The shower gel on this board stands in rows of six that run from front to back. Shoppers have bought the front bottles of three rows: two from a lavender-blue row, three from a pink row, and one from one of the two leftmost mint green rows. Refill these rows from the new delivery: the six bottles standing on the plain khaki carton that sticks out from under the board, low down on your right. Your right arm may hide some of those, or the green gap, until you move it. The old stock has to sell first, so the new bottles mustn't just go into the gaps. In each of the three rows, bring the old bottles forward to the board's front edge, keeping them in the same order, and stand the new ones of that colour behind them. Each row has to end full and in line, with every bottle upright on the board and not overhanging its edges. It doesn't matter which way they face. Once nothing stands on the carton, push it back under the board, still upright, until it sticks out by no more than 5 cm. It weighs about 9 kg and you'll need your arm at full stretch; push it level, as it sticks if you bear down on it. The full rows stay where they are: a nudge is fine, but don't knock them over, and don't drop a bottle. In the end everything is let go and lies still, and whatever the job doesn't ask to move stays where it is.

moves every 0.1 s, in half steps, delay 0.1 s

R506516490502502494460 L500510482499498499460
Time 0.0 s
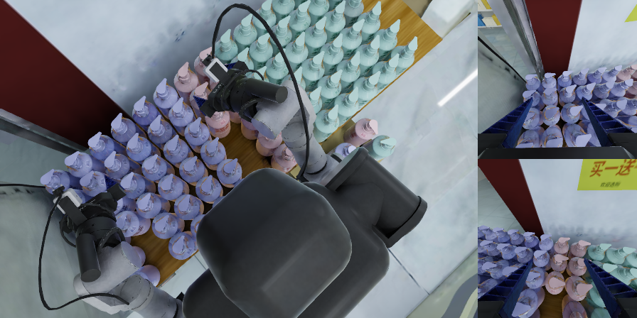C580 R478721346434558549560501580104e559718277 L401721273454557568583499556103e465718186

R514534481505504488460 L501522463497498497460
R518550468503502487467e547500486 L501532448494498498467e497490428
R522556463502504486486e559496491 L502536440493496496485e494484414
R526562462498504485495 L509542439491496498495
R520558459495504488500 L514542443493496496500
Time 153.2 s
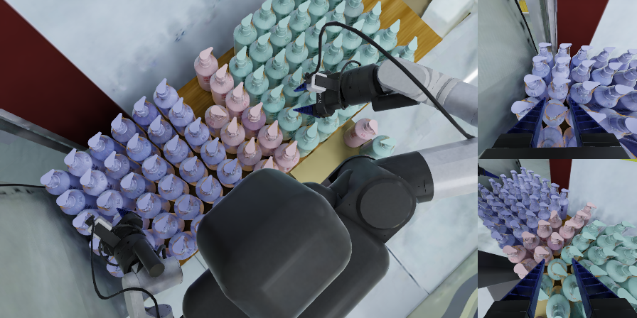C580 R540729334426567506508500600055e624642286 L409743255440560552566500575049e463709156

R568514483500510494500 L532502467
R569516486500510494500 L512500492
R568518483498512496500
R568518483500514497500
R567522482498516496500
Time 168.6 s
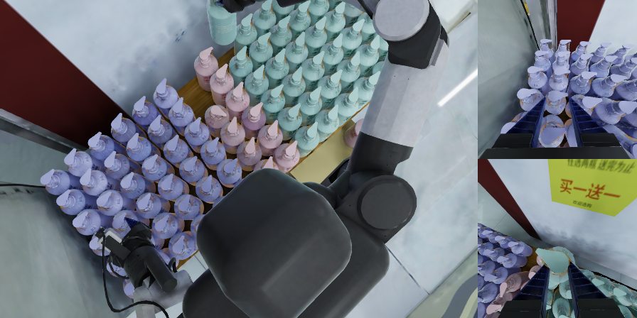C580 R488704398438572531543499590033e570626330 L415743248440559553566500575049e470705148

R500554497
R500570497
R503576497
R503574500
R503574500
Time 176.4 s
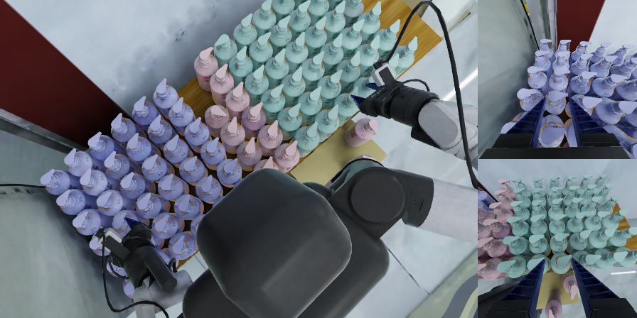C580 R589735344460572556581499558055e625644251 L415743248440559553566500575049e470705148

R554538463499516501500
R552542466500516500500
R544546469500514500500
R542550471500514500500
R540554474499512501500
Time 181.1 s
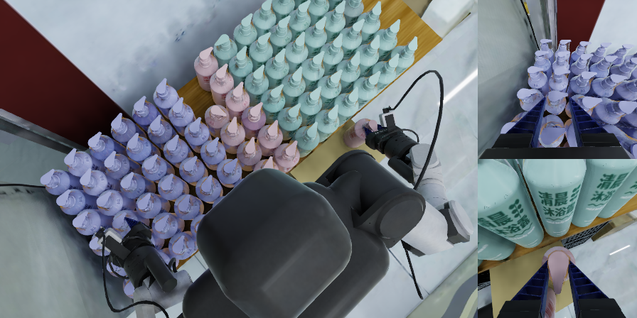C580 R616792333477572565595501532035e610691247 L415743248440559553566500575049e470705148

R503490505
R500496503
R500496503
R500496503
R502496504
R503496503
R503496503
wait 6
R500488500500498500490
R499476499500494500490
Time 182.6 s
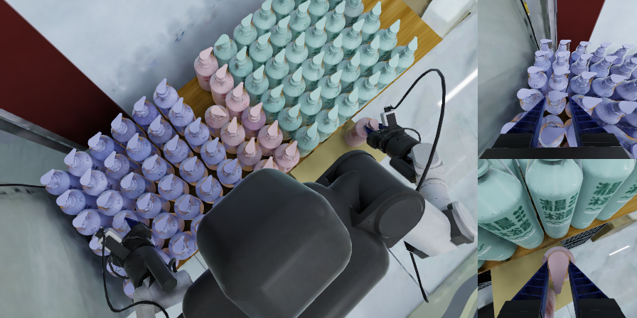C580 R617790334477572566595500533035e611689246 L415743248440559553566500575049e470705148

R497448497500486500490
R496424496500482500490
R497398497501476499490
R494388492500472500490
R492382488500470500490e535404494
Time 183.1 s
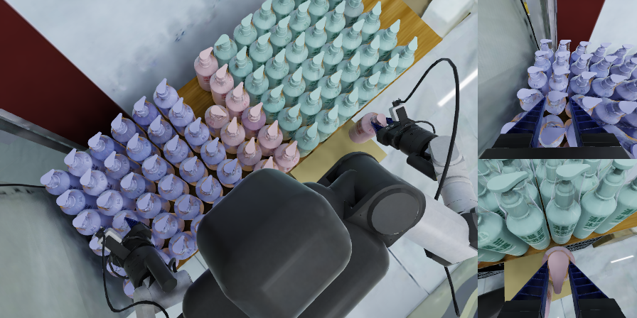C580 R616771333467572562588500547035e617676244 L415743248440559553566500575049e470705148

R492382488501472499490e528402496
R488386481500472497490
R485388478499470499490
R480388477500470500490
R479388476501472499490
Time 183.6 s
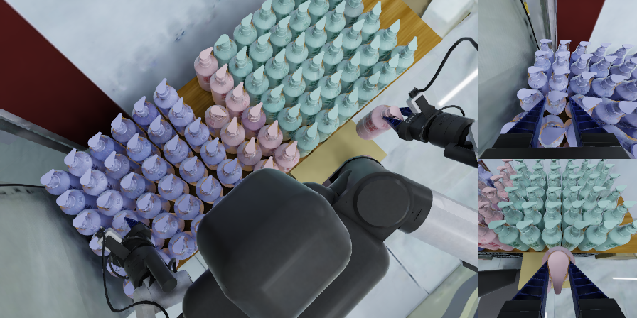C580 R612741329452572551572500569035e623654242 L415743248440559553566500575049e470705148

R470390471499470499490e495418493
R463392470499468499490e493418499
R451402470500466500490
R443410474501464499490
R438430485501466499490
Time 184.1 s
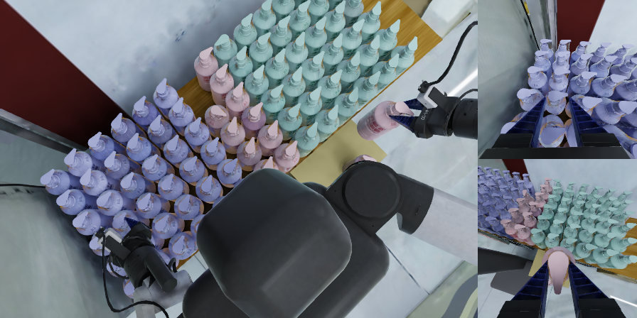C580 R601713322439572534549500587035e621636242 L415743248440559553566500575049e470705148

R440450495500470500490
R439466505500472500490e504468538
R437474514500472500490e506470548
R437486519500474500490
R438492522500474500490
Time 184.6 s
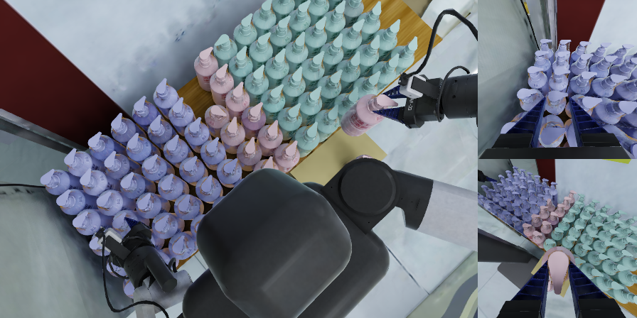C580 R584703323433572516523500597035e622628250 L415743248440559553566500575049e470705148

R436496526501474501490
R437498529501476501490
R438500531500478500490
R438500531500478500490
R437500532501478501490
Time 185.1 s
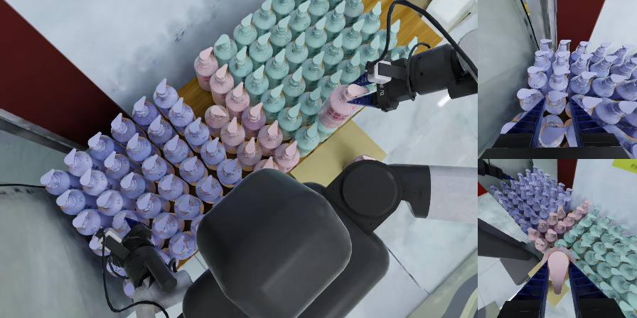C580 R567703329431572499499501600035e623627268 L415743248440559553566500575049e470705148

R438500533501480501490
R438498531501482501490e482492575
R438498531501482501490e477492574
R438500528500484500490
R438498528501486501490
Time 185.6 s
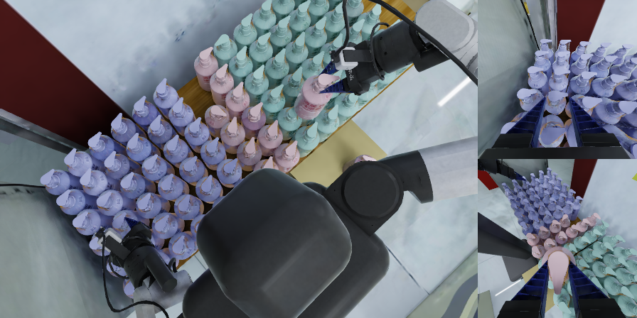C580 R550703335432572486480501598035e620627288 L415743248440559553566500575049e470705148

R435496528501486501490
R435496528501488501490
R432496525501490501490
R432496525501492501490
R432494522501494501490
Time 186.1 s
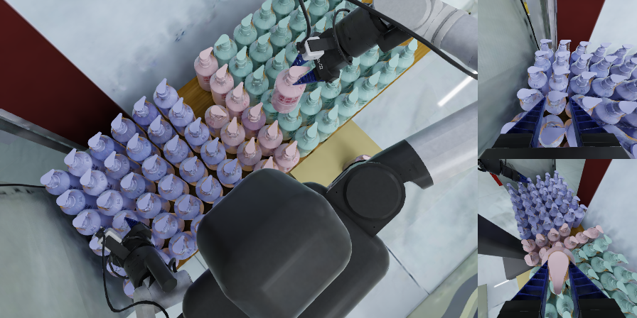C580 R532704340435572477468501595035e611627304 L415743248440559553566500575049e470705148

R432494525501494501490
R432494522
R431494524501498501490
R432494522503496503490
R432494522
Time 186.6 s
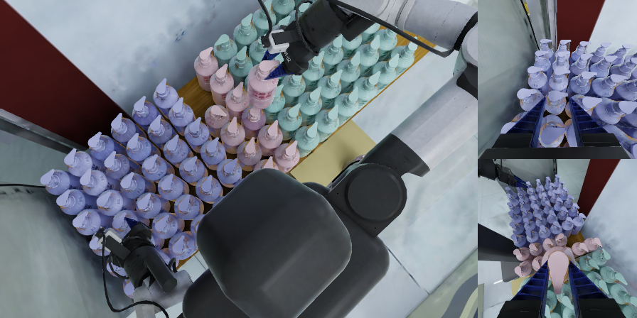C580 R514704344436572473463501593035e600628317 L415743248440559553566500575049e470705148

R430492521
R429492520501500501490
R429492523
R429492523
R428490521
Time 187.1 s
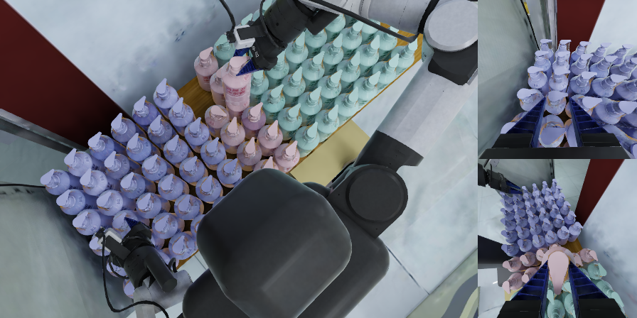C580 R496705347437572472461501592035e587629326 L415743248440559553566500575049e470705148

R428490521
R429490523
R436490521503504503490
R456490517503506503490
R465490515
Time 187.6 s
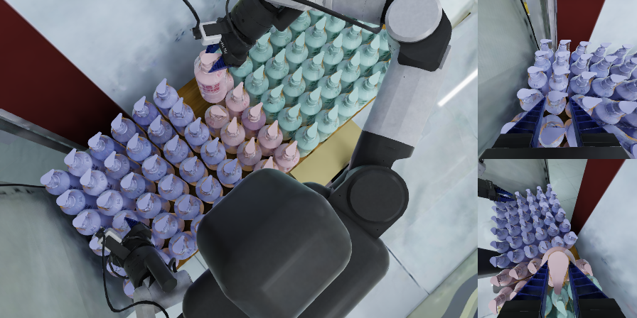C580 R479705349436572473462501592035e573630331 L415743248440559553566500575049e470705148

R467490516
R467490516
R473488516
R478488515e480490501
R485488514e486488498
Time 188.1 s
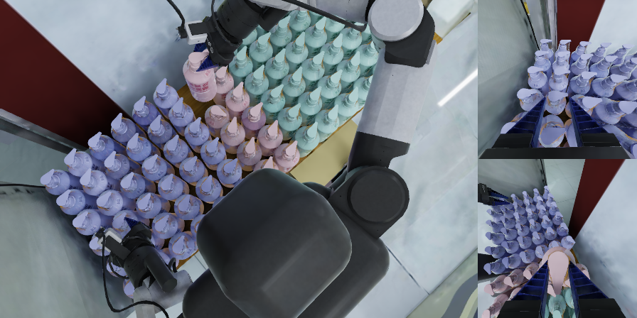C580 R472705350436572473463501593035e567631332 L415743248440559553566500575049e470705148

R490492515
R488492513501504501490
R485490514
R487490515
R488490513
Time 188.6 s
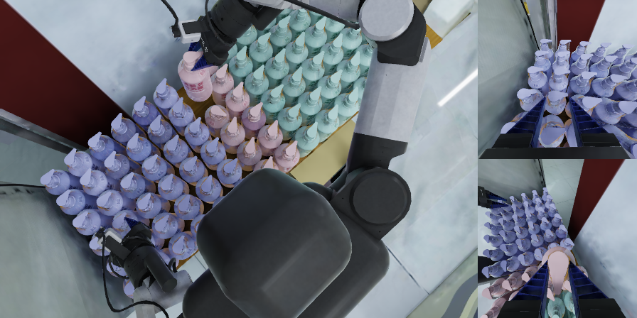C580 R469705351436572474463501593035e564630332 L415743248440559553566500575049e470705148

R491490510
R495490512
R497488513
R498488511
R498490509
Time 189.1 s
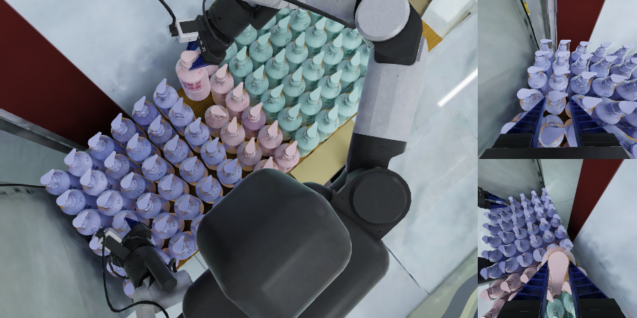C580 R468705351436572474464501593035e563630333 L415743248440559553566500575049e470705148

R498490509
R498492509
R500494506
R500496503
hold
hold
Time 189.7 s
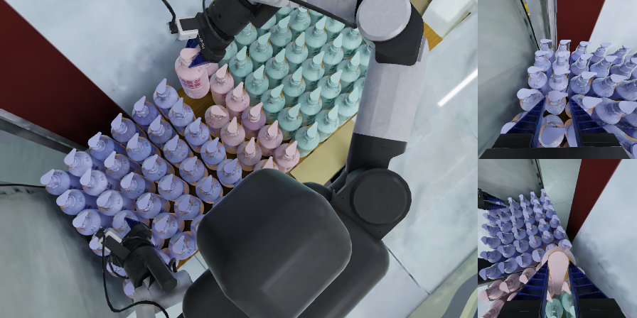C580 R467704352435572475464500593035e563630333 L415743248440559553566500575049e470705148

hold
R500514500
R500528497
R501554496
R502572494
R503578497
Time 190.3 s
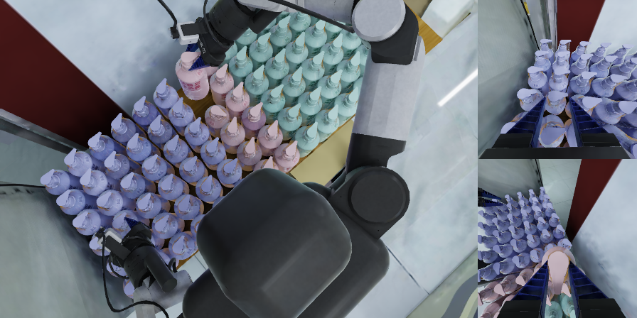C580 R467708352434571475464499593035e562632333 L415743248440559553566500575049e470705148

R503576500
R501574501
R503576500
R501576499
R503576500
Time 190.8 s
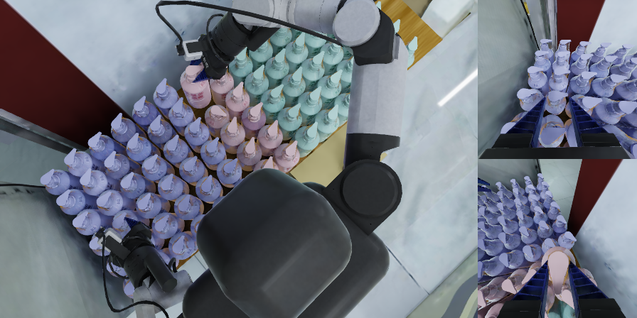C580 R467729352435571475464500593035e558643335 L415743248440559553566500575049e470705148

R504576498
R504576498e477542499
R504574498e476542497
R507572498
R508552500
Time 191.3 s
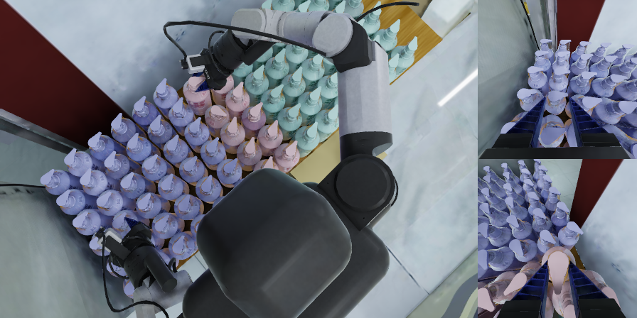C580 R467747352434571475464500593035e553653335 L415743248440559553566500575049e470705148

R505538497
R504534496
R507536493
R505530494
R504522496
